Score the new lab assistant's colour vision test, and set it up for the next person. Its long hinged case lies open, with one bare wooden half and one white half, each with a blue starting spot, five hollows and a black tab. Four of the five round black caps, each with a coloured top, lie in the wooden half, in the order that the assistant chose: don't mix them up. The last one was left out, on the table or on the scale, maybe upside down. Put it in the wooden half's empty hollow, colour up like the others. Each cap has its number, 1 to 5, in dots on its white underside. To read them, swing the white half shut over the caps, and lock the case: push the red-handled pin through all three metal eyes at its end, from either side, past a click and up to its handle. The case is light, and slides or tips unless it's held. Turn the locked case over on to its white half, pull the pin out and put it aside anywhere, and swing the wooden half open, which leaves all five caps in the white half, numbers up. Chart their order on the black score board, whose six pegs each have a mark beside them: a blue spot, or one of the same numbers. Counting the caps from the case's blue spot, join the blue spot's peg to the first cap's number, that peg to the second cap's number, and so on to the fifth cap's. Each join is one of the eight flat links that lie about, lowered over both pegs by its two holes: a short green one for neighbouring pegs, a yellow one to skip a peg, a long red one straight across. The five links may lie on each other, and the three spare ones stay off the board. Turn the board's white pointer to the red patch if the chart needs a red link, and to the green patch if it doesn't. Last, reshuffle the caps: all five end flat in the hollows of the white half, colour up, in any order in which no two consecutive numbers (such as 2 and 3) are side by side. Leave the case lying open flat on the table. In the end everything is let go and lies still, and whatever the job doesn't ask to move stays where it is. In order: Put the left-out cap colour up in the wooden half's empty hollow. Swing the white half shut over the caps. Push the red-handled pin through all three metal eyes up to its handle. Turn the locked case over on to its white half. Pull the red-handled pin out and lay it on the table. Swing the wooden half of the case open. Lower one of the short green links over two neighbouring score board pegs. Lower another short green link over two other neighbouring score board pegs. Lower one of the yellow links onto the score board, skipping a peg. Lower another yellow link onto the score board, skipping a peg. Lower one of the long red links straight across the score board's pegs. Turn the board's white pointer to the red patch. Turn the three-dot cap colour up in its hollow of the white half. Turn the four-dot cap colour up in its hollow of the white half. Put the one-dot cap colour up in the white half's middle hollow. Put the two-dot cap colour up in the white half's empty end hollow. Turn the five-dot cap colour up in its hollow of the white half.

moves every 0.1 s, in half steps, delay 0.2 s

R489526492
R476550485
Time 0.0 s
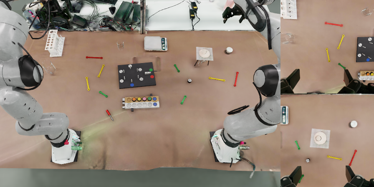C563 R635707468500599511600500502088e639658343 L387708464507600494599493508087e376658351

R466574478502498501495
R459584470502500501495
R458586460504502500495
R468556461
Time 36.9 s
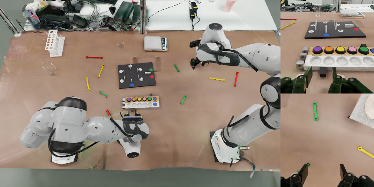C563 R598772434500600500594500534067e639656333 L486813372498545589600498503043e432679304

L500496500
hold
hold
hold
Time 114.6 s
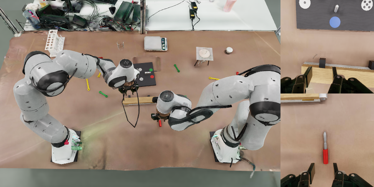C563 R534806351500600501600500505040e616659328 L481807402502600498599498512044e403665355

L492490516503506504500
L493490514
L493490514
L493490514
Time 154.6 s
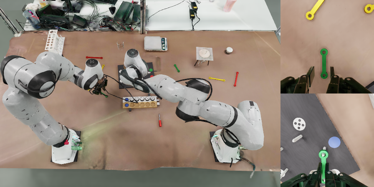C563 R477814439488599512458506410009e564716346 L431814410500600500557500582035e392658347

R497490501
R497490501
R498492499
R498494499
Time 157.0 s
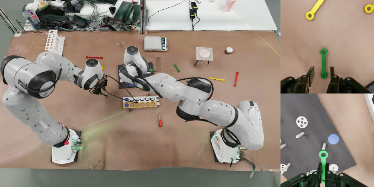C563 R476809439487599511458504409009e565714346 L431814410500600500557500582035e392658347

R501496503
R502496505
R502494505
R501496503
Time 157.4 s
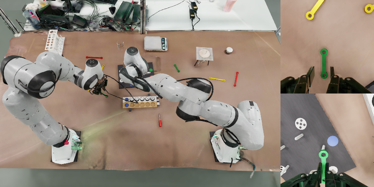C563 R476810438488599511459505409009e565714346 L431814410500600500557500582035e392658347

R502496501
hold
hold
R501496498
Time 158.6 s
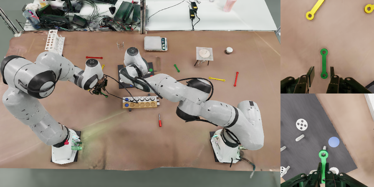C563 R477810438488599511458505409009e565714346 L431814410500600500557500582035e392658347

R493524510
R494520511
R494518512e494528503
R492518511e494528503
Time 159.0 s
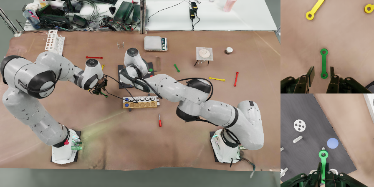C563 R477812438488599511458505409009e565714346 L431814410500600500557500582035e392658347

R490516511
R490518506
R490516506
R491516504
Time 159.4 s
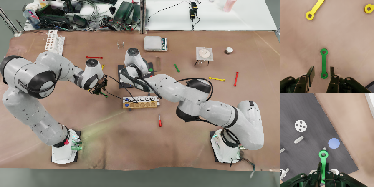C563 R477812438488599511457505410009e565714346 L431814410500600500557500582035e392658347

R492518503
R496514500
R497504501
R497490501
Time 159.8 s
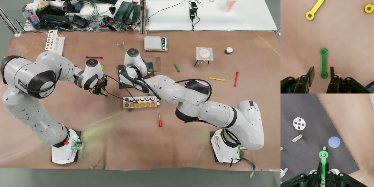C563 R476814439487599511458505409009e564717346 L431814410500600500557500582035e392658347

R497480501
R499480502
R500486500
R501490498
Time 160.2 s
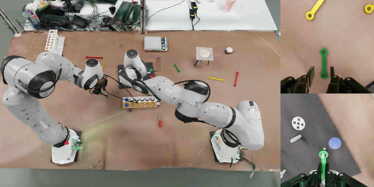C563 R476815439488599512459506409009e564719346 L431814410500600500557500582035e392658347

R502492496
R502494496
R502496496
R503498495
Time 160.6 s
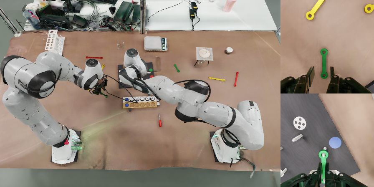C563 R476814440488599512458506409009e564719346 L431814410500600500557500582035e392658347

R503500495
R503502495
R505502496
R505502496
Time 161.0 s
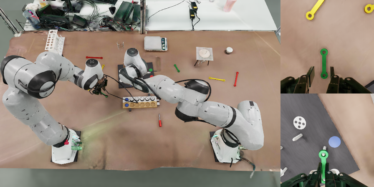C563 R476814440487599511458504409009e564718347 L431814410500600500557500582035e392658347

R505502496
R504502497
R502502496
hold
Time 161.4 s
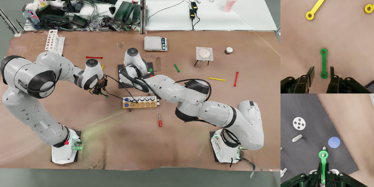C563 R476814439487599510458504409009e564718347 L431814410500600500557500582035e392658347

hold
hold
hold
hold
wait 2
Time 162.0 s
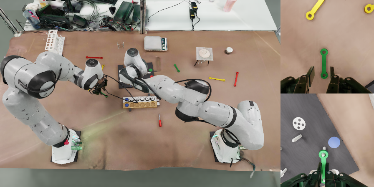C563 R476814439487599511458504409009e564717346 L431814410500600500557500582035e392658347

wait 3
R500474500
R500450500
R500450500
R503462499
R507486499
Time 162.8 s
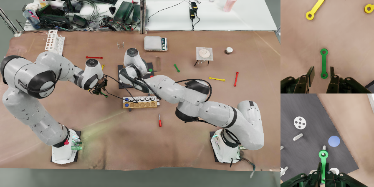C563 R475811439487599511458505409009e564716346 L431814410500600500557500582035e392658347

R510506503
R509512505
R506508505
R503504506
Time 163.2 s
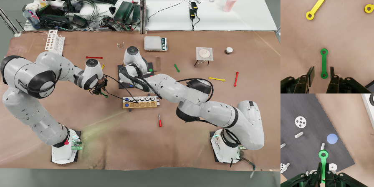C563 R475808438486598511458504409009e565714345 L431814410500600500557500582035e392658347

R501502507
R501502507
R501502507
R500502509
R501502507
R501502507
R499502506
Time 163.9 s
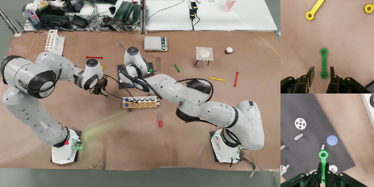C563 R476809438487599510458504410009e565714345 L431814410500600500557500582035e392658347

R497504505
R495504504
R494504503
R492502503
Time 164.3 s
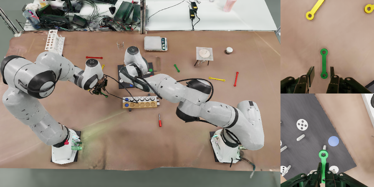C563 R477809438488599510457504410009e565714345 L431814410500600500557500582035e392658347

R495500502
R495500502
hold
hold
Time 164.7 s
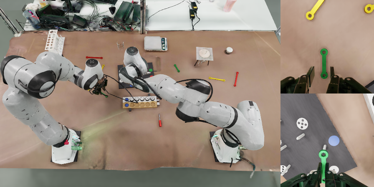C563 R476809438488599511458505409009e564715345 L431814410500600500557500582035e392658347

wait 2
R499508502
R497514501
R497518501
R496522500
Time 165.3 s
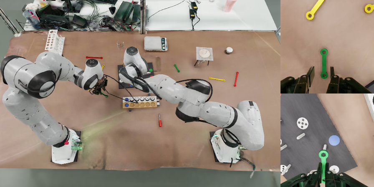C563 R476809439488599511458505409009e564715345 L431814410500600500557500582035e392658347

R493522501
R490522502
R488518501
R492518498
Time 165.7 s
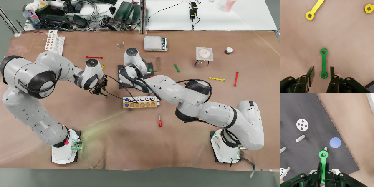C563 R477812439489599511458506409009e564717345 L431814410500600500557500582035e392658347

R496516498
R496510498
R498508499e497506494
R497506501
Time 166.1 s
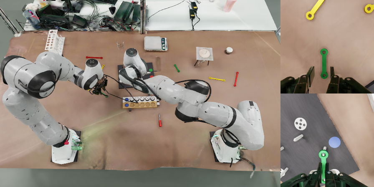C563 R476813439489599511458506409009e564718346 L431814410500600500557500582035e392658347

R500506500
R498504499
hold
hold
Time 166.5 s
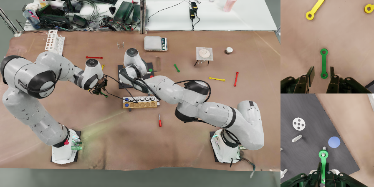C563 R476814439488599510457504410009e564718346 L431814410500600500557500582035e392658347

hold
hold
hold
hold
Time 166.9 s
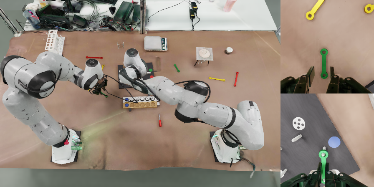C563 R476814439488599511457505410009e563719345 L431814410500600500557500582035e392658347

hold
R500508500 L498498499
R500516500 L499496497
R500524500 L499496497
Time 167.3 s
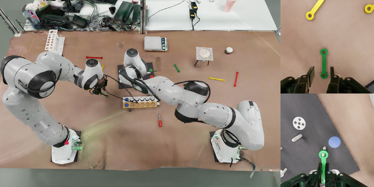C563 R476814439488599511458505409009e563719345 L431814410500600500557500582035e392658347

R500532500 L499496497
R500526500 L498496499
R500518500 L498496499
R498510499 L498496499
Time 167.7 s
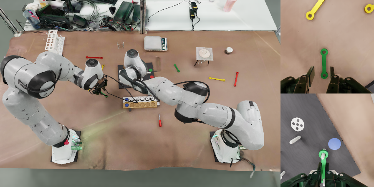C563 R476817439488599511458505409009e563720345 L431814410500600500557500582035e392658347

R498504499 L499496497
R498504499499500502514 L499496497
R498504499499500502514 L501496498
R498502499499500502514 L500496500
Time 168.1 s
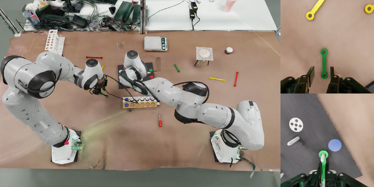C563 R476818439488599511458505409009e563721345 L431814410500600500557500582035e391658347

R500502500499500502506 L500496500
hold
R504500505
R505498503
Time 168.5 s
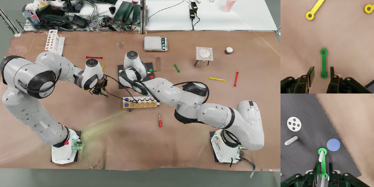C563 R476818438487599511458505409023e563721345 L431814410500600500557499582035e391658347

R504498502
R501496498
R500496496
R500496496
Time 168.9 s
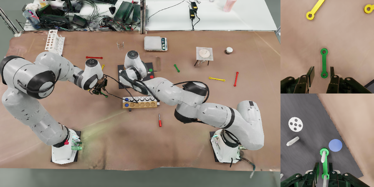C563 R476819439487599511458504409023e563721346 L431813410501600501557499582035e391658346

R500484496 L500512500
R499470497 L500524500
R500442496 L500534500
R502416496 L501544503
R509424496 L503544506
R519416490498500495500 L505546507
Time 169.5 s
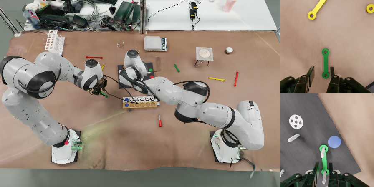C563 R475815439485598511458504409023e563719346 L430814409500600500557500582035e391658347

R524414485499500493500 L507546508
R527416483500500491500 L510544507
R549424471498500490500 L511538508
R572436461498502490500 L513532509
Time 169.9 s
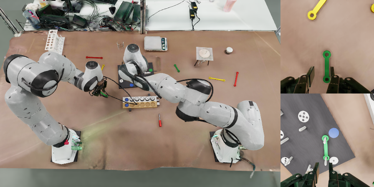C563 R473803440483598511458503409023e565713345 L429818409499600500557500582035e394660349

R586450457497502492500e516420425 L512526511
R594462450497502492500 L512522511
R595468448498502495500 L511520513
R571480456 L511520513
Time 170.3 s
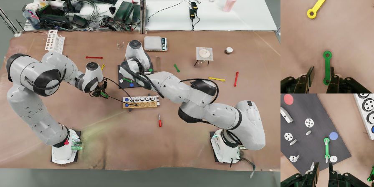C563 R480793437485598512458504409023e567705339 L429820408499600500557500582035e395660350

R547486470 L510520512
R529490484 L506518510
R517492493 L503512508
R512490499 L499506506
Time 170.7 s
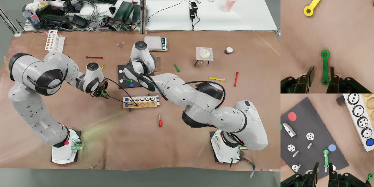C563 R488791432487599510458504409023e569698332 L431821409500600500557499582035e397661352

R507490499
R505488498 L500496500
R504490497 L499494497
R502494496 L500494496500500500465
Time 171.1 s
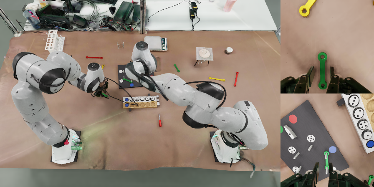C563 R490791432487599511458504409023e569697331 L431823410500600500557500582035e398663354

L500494496500500500465
L500494496500500500466
L500494496500500500481
L500494496500500500491
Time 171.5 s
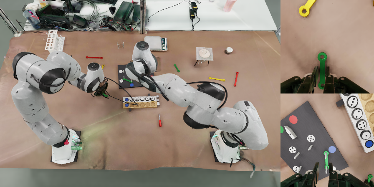C563 R490790431487599511458504410023e569696330 L431823410500600500557500582013e398663354

L500494496500500500491
L500494496500500500491
L500496496
L498496495
L498498495
L497500494
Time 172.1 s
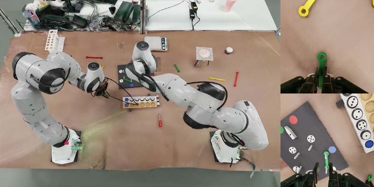C563 R490790431487599511458504410023e570696330 L431823410500600501557499582009e398663354

L497500494
L498500495
hold
hold
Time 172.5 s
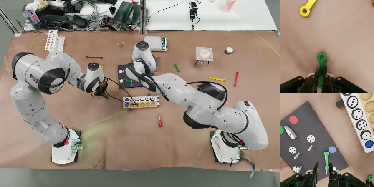C563 R490790431487599511458504410023e570696330 L431823410500600500557500582009e398662354

hold
hold
L499486502
L499474502
L499444502
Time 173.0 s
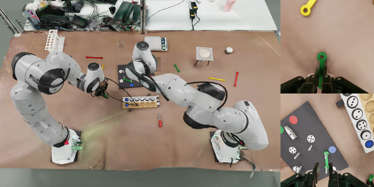C563 R490790431487599511458504410023e570696330 L431823409500600500557500582009e397662353

L498420504
L495416504
L508416520503488499491
L519422537502476501491
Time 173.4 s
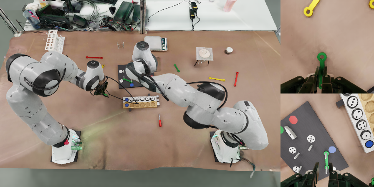C563 R490790431487599511458504410023e570696330 L432816409500600499557501582009e394660349

L519446537502476501491
L535468559503470504491
L544488575503462504491
L536502566502470505491
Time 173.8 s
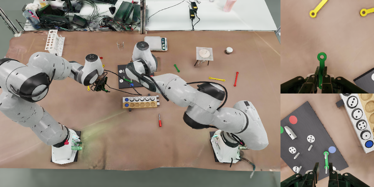C563 R490790431487599511458504410023e570696330 L434804411502600499548500588009e387657342

L544512575500466504491
L551518583499462506491
L543522572500468504491
L551522579498464504491
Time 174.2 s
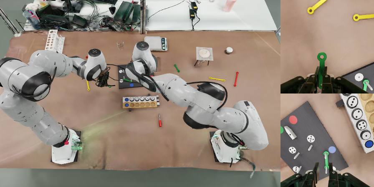C563 R490790431487599511458504410023e570696330 L439800418502600501532499595009e389657344

L556522583498460504491
L545520569496468503491
L553520575497464501491
L559520581497458501491
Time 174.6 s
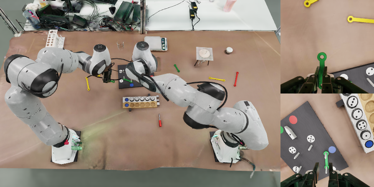C563 R490790431487599511458504410023e570696330 L445800426501600501515499599009e394660349

L548522568497466501491
L555522576497464501491
L559524581497458501491
L550524569499466502491
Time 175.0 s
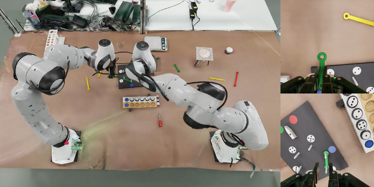C563 R490790431487599511458504409023e570696330 L452799434501600501498499600009e399663353

L555526576499464502491
L559526581497458501491
L548526568497466501491
L552526577499464502491
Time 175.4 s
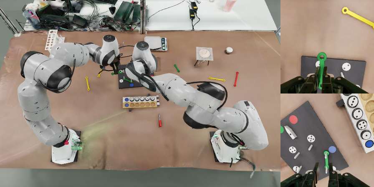C563 R490790431487599511458504409023e570696330 L458798442501600501480499598009e404667358

L559528582499460502491
L548528568499466502491
L550534569497468501491
L546542567497468501491
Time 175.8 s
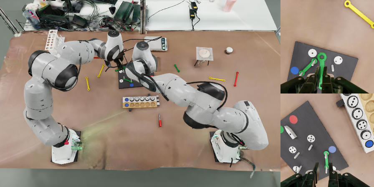C563 R490790431487599511458504409023e570696330 L464797450501600501462500592009e409671362

L544544566497468501491
L537544558499474502491
L530552547499482502491e555562529
L522556536499490502491e552556522
